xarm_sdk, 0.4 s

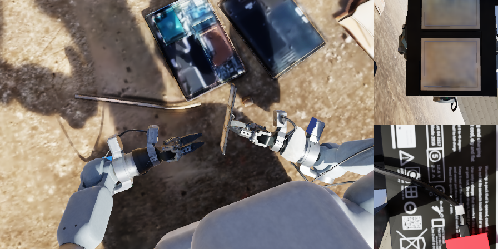R 278 -110 237, 62 77 12, 32 -12 -94, 85. L 268 -35 223, -1 -99 11, -33 11 94, 101. Camera 130 62 1452, 15 -6 -99, -35 -94 0
right.set_servo_cartesian([278.0, -110.1, 237.1, -83.0, -18.9, -41.1])
right.set_gripper_position(711)
left.set_servo_cartesian([267.8, -35.1, 222.7, 83.5, -19.0, 1.4])
left.set_gripper_position(850)

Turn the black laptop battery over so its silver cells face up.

right.set_servo_cartesian([278.0, -110.1, 237.1, -82.9, -18.9, -41.1])
right.set_gripper_position(553)
left.set_servo_cartesian([266.0, -85.8, 230.7, 82.4, -18.8, 1.3])
